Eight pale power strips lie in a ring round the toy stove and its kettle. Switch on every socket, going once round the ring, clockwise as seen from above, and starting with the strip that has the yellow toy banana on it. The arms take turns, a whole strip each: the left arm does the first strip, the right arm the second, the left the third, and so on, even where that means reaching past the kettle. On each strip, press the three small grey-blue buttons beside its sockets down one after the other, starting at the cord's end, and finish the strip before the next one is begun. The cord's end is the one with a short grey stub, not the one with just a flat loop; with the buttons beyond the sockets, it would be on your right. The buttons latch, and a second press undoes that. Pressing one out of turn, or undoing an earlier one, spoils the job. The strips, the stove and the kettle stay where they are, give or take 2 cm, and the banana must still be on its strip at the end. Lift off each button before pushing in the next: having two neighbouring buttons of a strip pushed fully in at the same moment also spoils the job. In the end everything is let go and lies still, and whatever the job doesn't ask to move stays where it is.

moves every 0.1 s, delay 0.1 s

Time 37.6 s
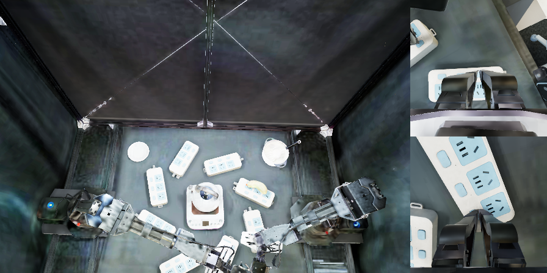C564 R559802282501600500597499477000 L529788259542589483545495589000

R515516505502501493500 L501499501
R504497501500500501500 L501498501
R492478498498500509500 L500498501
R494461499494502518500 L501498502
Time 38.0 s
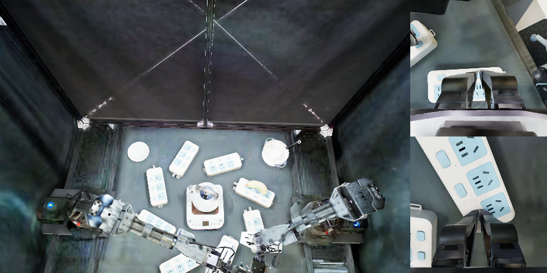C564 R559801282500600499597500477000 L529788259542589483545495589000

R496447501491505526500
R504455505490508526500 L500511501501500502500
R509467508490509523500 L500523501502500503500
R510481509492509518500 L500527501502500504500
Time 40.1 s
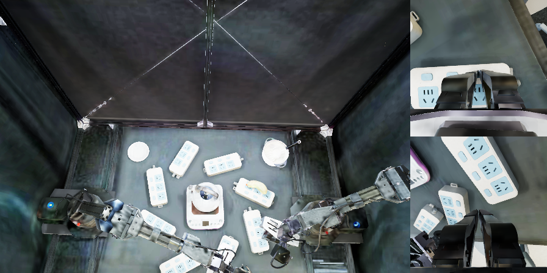C564 R562783285458590486585533459000 L528803259535593487546496589000

L488524505503499507500
L496496502500500501500
L504468500498500495500
L512471521498495495500
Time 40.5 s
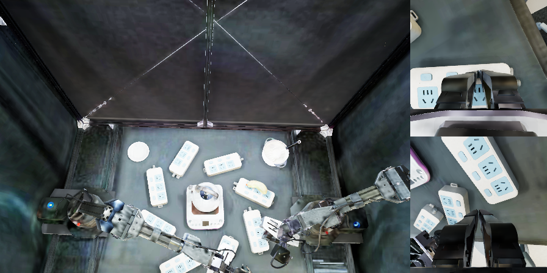C564 R562783285458590486585533459000 L528802259534593487546496589000

L522475542498491495500
L518496537499492499500
L512511522500495501500
L498523506502499504500
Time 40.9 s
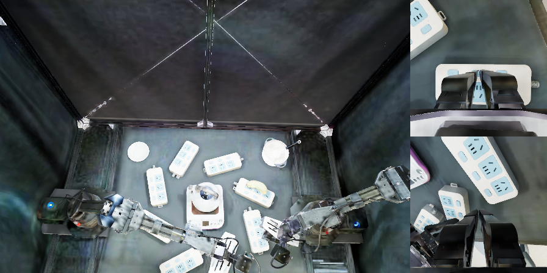C564 R562783285458590486585533459000 L533800271537592489538496592000

L487532498503501508500
L488525499502501507500
L486524499502501507500
L495496497500501500500
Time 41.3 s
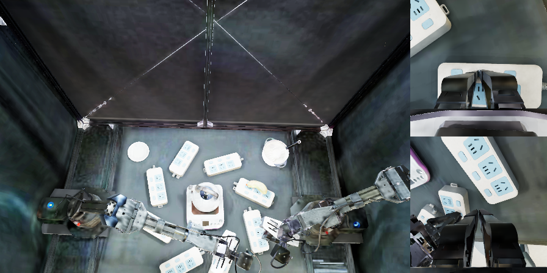C564 R562783285458590486585533459000 L533802271536593489538496592000

L503468494498501494500
L511471515498497494500
L520476537499492495500
R500501500499499500500 L517495533500493498500
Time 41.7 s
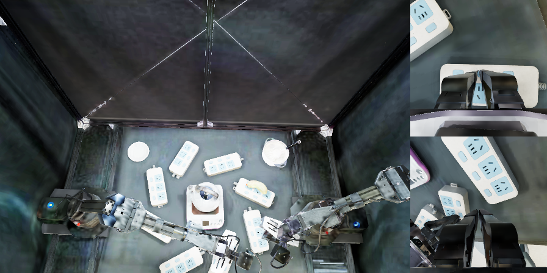C564 R562783285458590486585533459000 L535799273538592489536496593000

R499502499 L511511521501495501500
R498500499 L497527507502499505500
R499501499499500501500 L488533500502500508500
R499500498 L487525500502500507500
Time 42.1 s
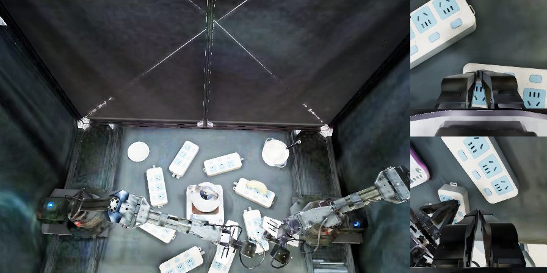C564 R561783285458589485585533459000 L537802280538592491532496595000

R498500498498500502500 L487525500502500507500
R497500497 L495497498500500501500
R496500497 L503468496498500494500
R491501496498502501500 L494453499497499492500
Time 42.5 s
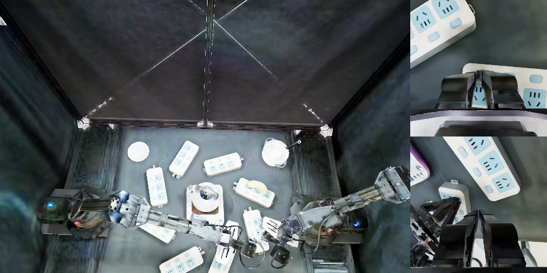C564 R561783284457588483585534458000 L537802280538592491532496595000

R485500495497504501500 L485439502496498489500
R476498492496506501500 L470450507497497492500
R469496491495508501500 L459467511497497495500
R461496489494510501500 L449482514498497499500
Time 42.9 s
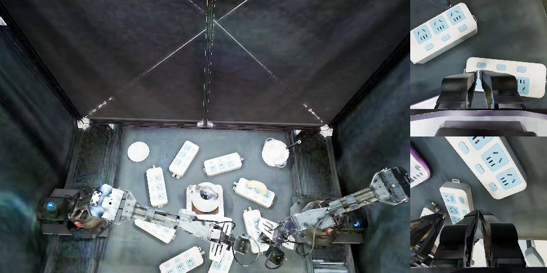C564 R555784282457588483582531452000 L529788281545588490530496595000

R456496489493512501500 L444489516498496501500
R447494489492515501500 L440493518499495502500
R443495488492517500500 L438497518499495503500
R437495489491519499500 L437499519499496504500
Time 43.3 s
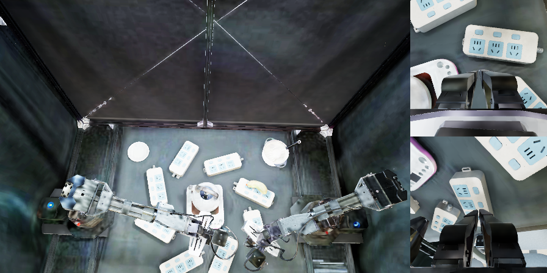C564 R540785278456588484572524435000 L509786286544589490526498597000

R433493489490520500500 L437501519500496505500
R431493491489521500500 L438501519500496505500
R431492491489521499500 L439502519500496505500
R432491492490521499500 L442503517500496504500
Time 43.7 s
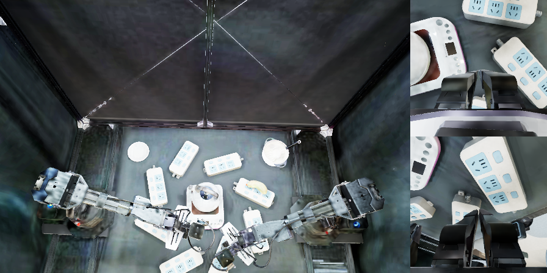C564 R518785274455588485554513417000 L488785291540591491523499597000

R435491493490521499500 L445504516500496505500
R440489494491518500500 L451505515500497505500
R445488495492516500500 L455505514501497505500
R454487497493513501500 L464505512501497504500
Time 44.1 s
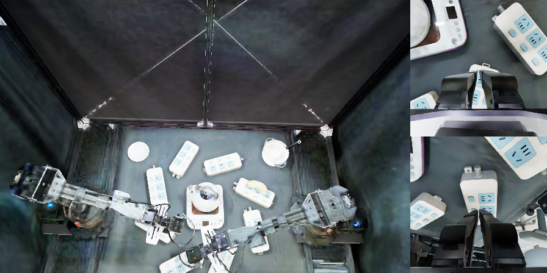C564 R498785270456589486532501405000 L471785295537593492520501598000

R461486497494511501500 L469506510500497504500
R475487499497506502500 L482505507500499503500
R486486500499502503500 L489506504500499503500
R493486499499500504500 L494506503
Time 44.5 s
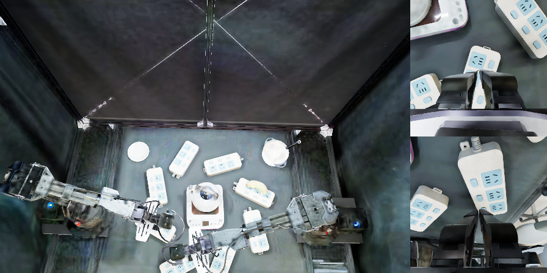C564 R490786269456589487523497403000 L464785296535593492519501598000

R494485500499500504500 L496505502
R495486500499500503500 L496505502
R495487500499500503500 L496505502
R496488501 L497504502
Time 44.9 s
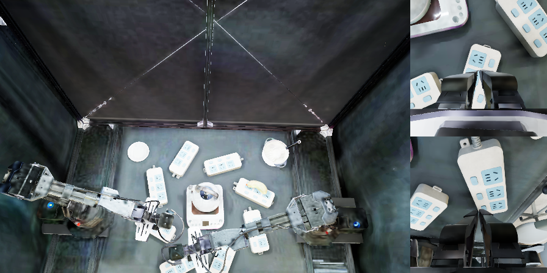C564 R489785269456589486523496403000 L464786297535594492519501598000

R497490501 L498503502
R498490501 L499502501
R498491500 L499502500
R499493499 L499502500
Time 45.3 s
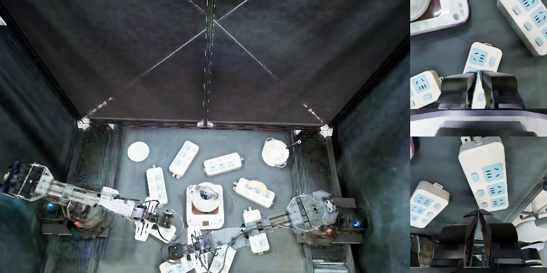C564 R489783270454588486523496403000 L463786297534594493518501598000

R500496499
hold
hold
hold
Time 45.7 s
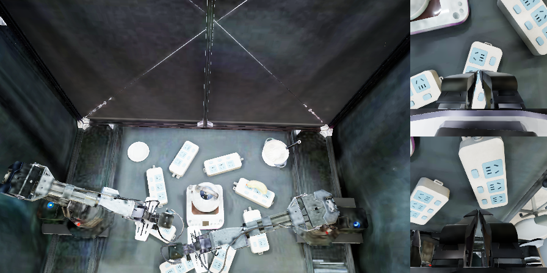C564 R488782270454588486523497403000 L463787297533594493518501598000

hold
R500510500501501498500
R501520501502501496500
R501531502502501494500
R502541502502501493500
R502537501502501494500
R502531500501501494500
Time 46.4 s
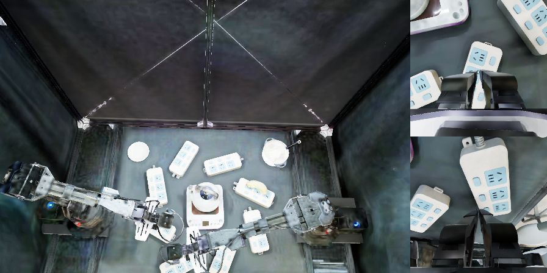C564 R488789270457590488522498402000 L463787297533594493518501598000

R503523500501500495500
R502516500501500497500
R502513500
R503513500
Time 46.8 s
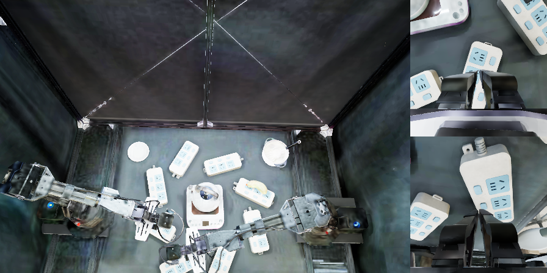C564 R488792270459590489522498402000 L463787297533594493518501598000

R503513500
R503513500
R503511500
R502506499
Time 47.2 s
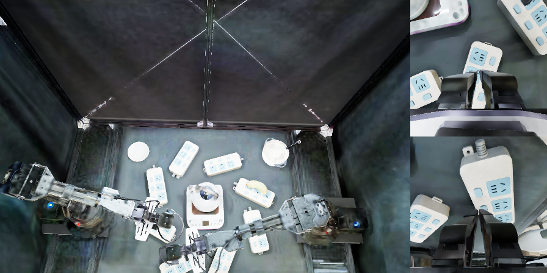C564 R488794271460591489522498402000 L463787297533594493518501598000

R501503500
R501502498
R501501498
R502502499
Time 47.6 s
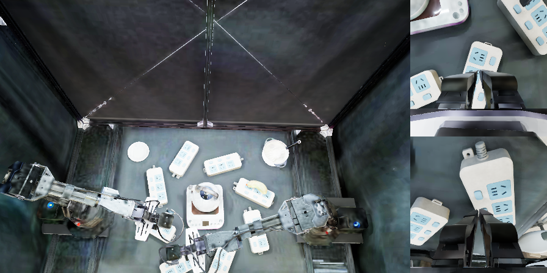C564 R488795270460591489521498402000 L463787297533594493518501598000

hold
hold
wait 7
R499510500500500498500
R498520499500500496500
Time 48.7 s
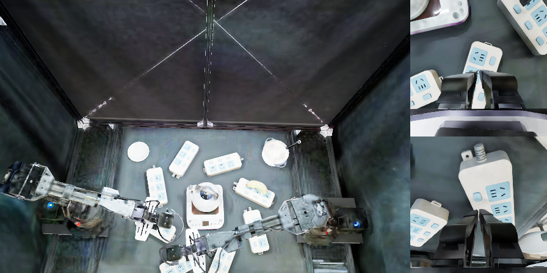C564 R489796270461591489521498402000 L463787297533594493518501598000

R505530501501500493500
R509529503501500492500
R509521503502500494500
R509520503502500494500
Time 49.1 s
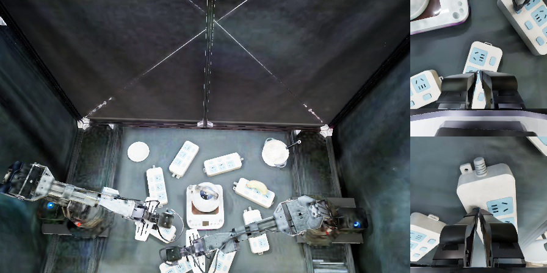C564 R490802270465593490521498402000 L463787297533594493518501598000

R501494501500500500500
R492467499498500507500
R474469489497499509500
R454472480497498511500
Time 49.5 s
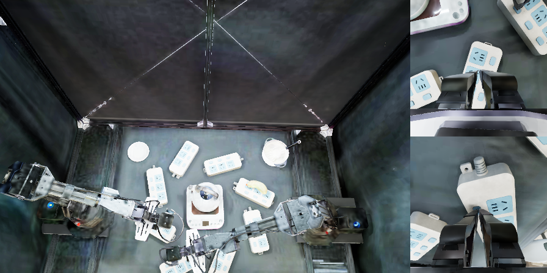C564 R488798270463592490521497402000 L463787297533594493518501598000

R461494483498498507500
R479517489500498501500
R497527499501499496500
R506529503502500493500
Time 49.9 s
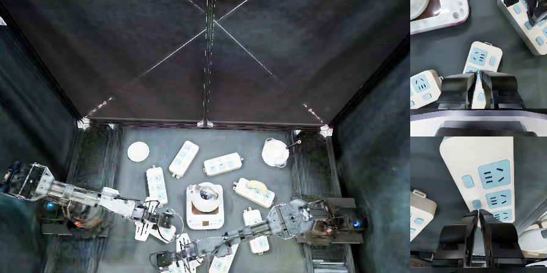C564 R480801265460591488523497403000 L463787297533594493518501598000

R507521502502499494500
R507520503502500495500
R500493501500500501500
R492465499498500508500
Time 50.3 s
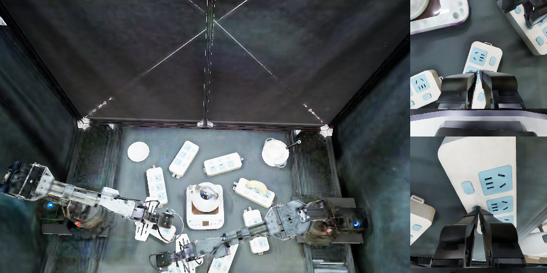C564 R480802265461591488523497403000 L463787297533594493518501598000

R474466490497499511500
R457468479497498513500
R464492482498498508500
R481515489500498501500
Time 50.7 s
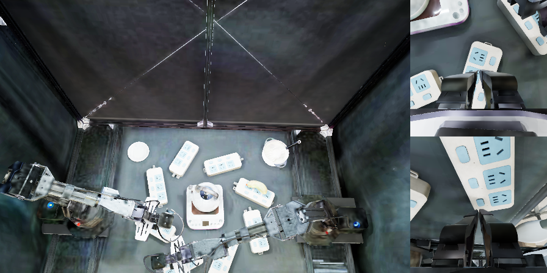C564 R471796261453587485524497403000 L463787297533594493518501598000

R498528499501500496500
R507531503502500493500
R507521503502500494500 L496497501
R508521504502500494500 L492495502500500499500
